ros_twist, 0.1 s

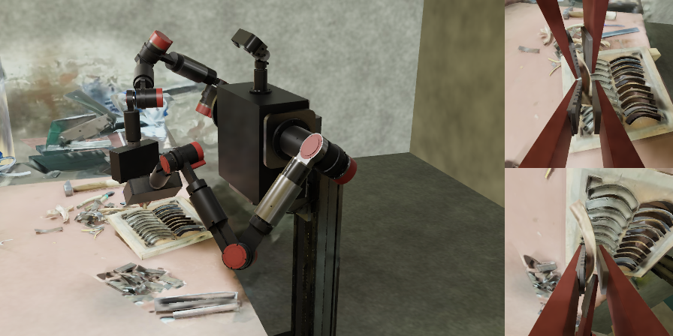R 424 -40 143, -1 0 -100, -92 -38 1, 10. L 417 -5 139, 2 -76 -65, -100 -2 0, 9. Base. Head -9 49. Camera 831 1531 814, -42 -84 -34, -90 44 0

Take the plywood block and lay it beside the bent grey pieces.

right_twist: {linear: {x: 0.000, y: 0.000, z: 0.000}, angular: {x: 0.00, y: 0.00, z: 0.00}}
right_gripper: {position: 0.034}
left_twist: {linear: {x: 0.000, y: 0.000, z: 0.000}, angular: {x: 0.00, y: 0.00, z: 0.00}}
left_gripper: {position: 0.000}
cmd_vel: {linear: {x: 0.000, y: 0.000}, angular: {z: 0.00}}
head: {pan: 0.00, tilt: 0.00}
